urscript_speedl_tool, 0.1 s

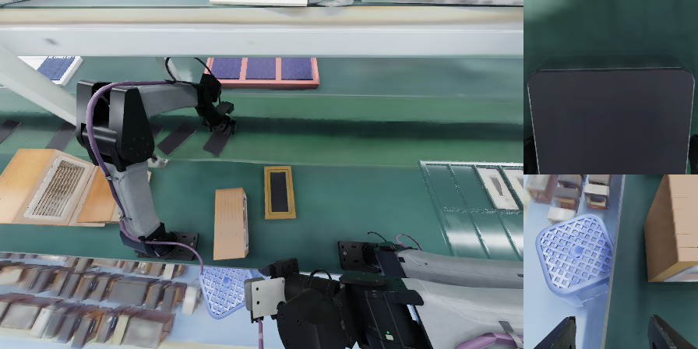R -3 432 -119, -66 75 -6, -8 0 100, 40. L -186 556 435, 11 97 22, 90 -1 -44, 84. Camera 568, -2 94 35, 100 2 0

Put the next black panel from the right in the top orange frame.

speedl(in_tool([0.000, 0.000, 0.000, 0.00, 0.00, 0.00]), a=5) # right
rq_move(142) # right
speedl(in_tool([0.009, -0.006, 0.005, 0.05, 0.07, -0.01]), a=5) # left
rq_move(131) # left
